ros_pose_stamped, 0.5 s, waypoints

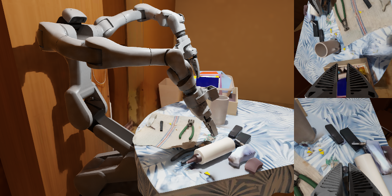R 742 -73 58, 45 27 -85, 57 -82 4, 17. L 606 241 232, 41 -4 -91, -86 33 -39, 26. Camera 729 -915 510, -32 88 -34, 94 34 0
right_pose: {position: {x: 0.7418, y: -0.0729, z: 0.0584}, orientation: {x: -0.917, y: -0.293, z: -0.264, w: 0.061}}
right_gripper: {position: 0.0171}
left_pose: {position: {x: 0.6062, y: 0.2409, z: 0.2321}, orientation: {x: -0.561, y: 0.801, z: -0.134, w: 0.159}}
left_gripper: {position: 0.0264}

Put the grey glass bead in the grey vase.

right_pose: {position: {x: 0.7473, y: 0.0456, z: 0.1672}, orientation: {x: -0.897, y: -0.287, z: -0.332, w: 0.061}}
right_gripper: {position: 0.0134}
